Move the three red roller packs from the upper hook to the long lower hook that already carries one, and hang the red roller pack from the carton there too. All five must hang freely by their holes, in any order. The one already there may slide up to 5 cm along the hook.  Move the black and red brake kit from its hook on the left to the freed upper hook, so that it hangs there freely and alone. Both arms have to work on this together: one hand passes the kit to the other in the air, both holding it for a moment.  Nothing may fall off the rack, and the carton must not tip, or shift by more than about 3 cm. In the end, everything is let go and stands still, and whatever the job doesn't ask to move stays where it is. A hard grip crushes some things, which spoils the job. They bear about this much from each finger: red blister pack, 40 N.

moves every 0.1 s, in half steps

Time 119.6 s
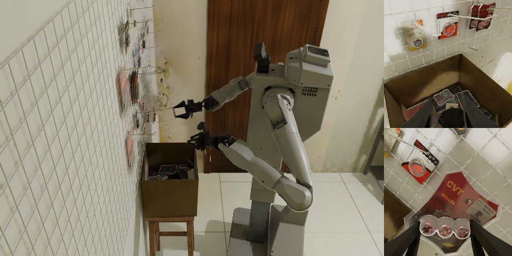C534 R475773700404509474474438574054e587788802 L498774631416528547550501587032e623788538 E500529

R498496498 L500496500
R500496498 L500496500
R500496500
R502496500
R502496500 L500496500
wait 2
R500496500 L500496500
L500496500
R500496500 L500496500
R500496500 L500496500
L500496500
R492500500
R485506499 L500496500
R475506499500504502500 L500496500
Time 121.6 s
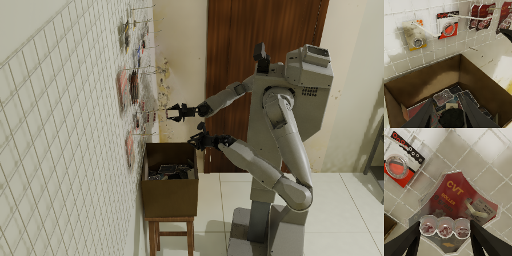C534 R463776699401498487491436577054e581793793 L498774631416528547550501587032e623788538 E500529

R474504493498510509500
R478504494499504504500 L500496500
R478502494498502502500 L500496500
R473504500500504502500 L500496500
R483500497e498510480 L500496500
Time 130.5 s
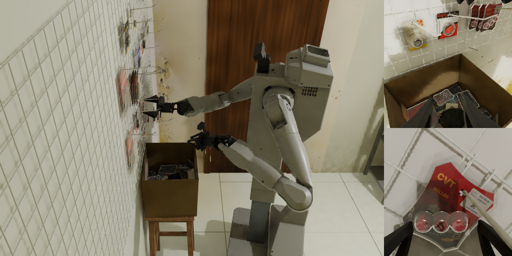C534 R434746672401490494501443582071e551791754 L498774631416528547550501587032e623788538 E500529

R501492496500498502495 L500496500
R500494498500500502490 L500496500
R501494496500500500490
R501494496500500500490
R500494498500500500490 L500496500
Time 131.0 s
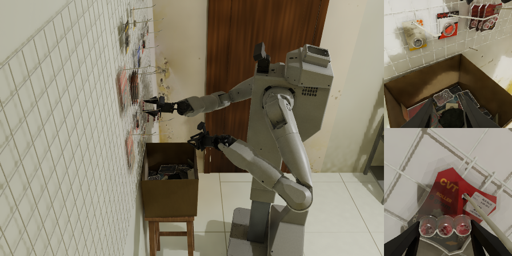C534 R434746672401489493501443582055e551791755 L498774631416528547550501587032e623788538 E500529

R500494498500500500490 L500496500
R500494500500500500490 L500496500
R500494500500500500495 L500496500
R500494500500500500495
R500494500500500500495
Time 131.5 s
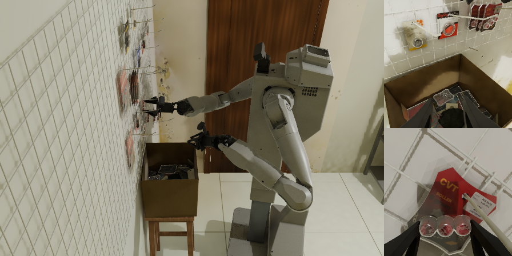C534 R434746672401489493501442582054e551791755 L498774631416528547550501587032e623788538 E500529

R500496498500500500505 L500496500
R500496498 L500496500
R500496500 L500496500
R500496500 L500496500
L500496500
L500496500
L500496500
L500496500
L500496500
L500496500
R500496500 L500496500
hold
L500496500
hold
R516494501 L500496500
R533490501
R551490501 L500496500
R562494503 L500496500
R566496502
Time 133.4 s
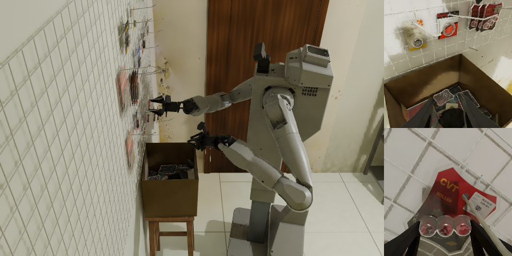C534 R444744671401490493500442582054e554794756 L498774631416528547550501587032e623788538 E500529

R566496502 L500496500
R564494503
R564494503
R554492503
R546490505
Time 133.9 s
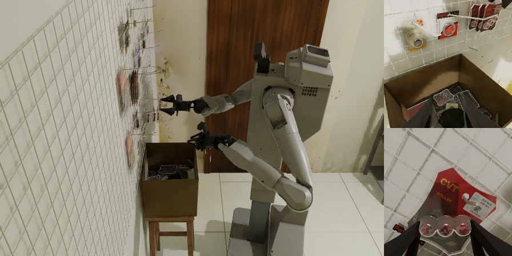C534 R458743671401490493500442582054e560798759 L498774631416528547550501587032e623788538 E500529

R538488504 L500496500
R535486503
R549490508500498498500 L500496500
R562496513
R558520533498494492500
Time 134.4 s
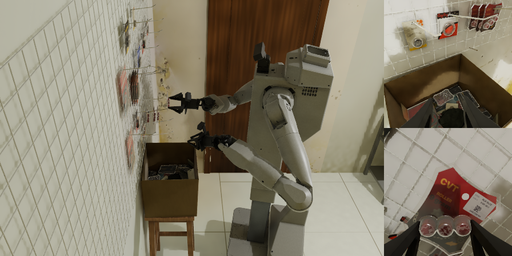C534 R470741672401490491498443582054e564801762 L498774631416528547550501587032e623788538 E500529

R543542548498494490500
R535550560498494490500 L500496500
R521534541498498492500
R520536539500496492500
R527538539498492492500
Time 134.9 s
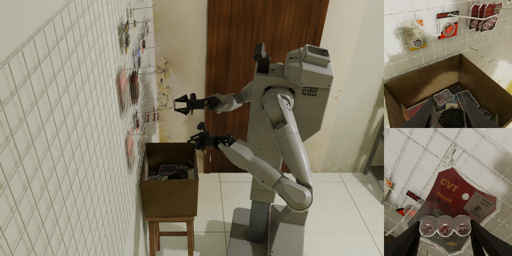C534 R478750681401498485489445583054e575804774 L498774631416528547549501587032e623788538 E500529

R532544553498492490500
R517540550500500492500
R519542541500496492500e540476563
R525540542498492492500e546468572
R528540555498494492500
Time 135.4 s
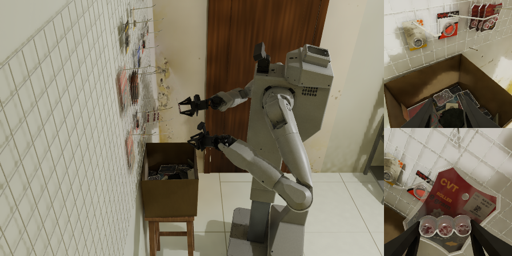C534 R483761691402504479480448583054e586801788 L498774631416528547549501587032e623788538 E500529

R517528550
R502532528501498496500e524476538 L500496500
R492532512499494496500e511474530 L500496500
R485526517
R483510528
